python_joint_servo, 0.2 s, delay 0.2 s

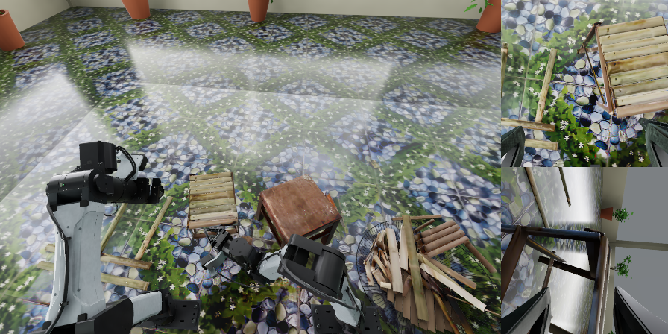R joints 65 120 48 60 8 -89, 236 173 230, 53 83 -21, 10 18 98, 50. L joints 12 76 99 -83 6 10, 276 332 464, 50 0 -87, 1 -100 1, 98. Camera -50 -5 1002, 62 4 -79, 3 -100 -2
right.servo_j([1.141, 2.088, 0.830, 1.051, 0.133, -1.554])
right.gripper.move(0.050)
left.servo_j([0.217, 1.334, 1.734, -1.457, 0.110, 0.181])
left.gripper.move(0.098)

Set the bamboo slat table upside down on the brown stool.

right.servo_j([1.126, 2.268, 1.040, 1.162, 0.190, -1.565])
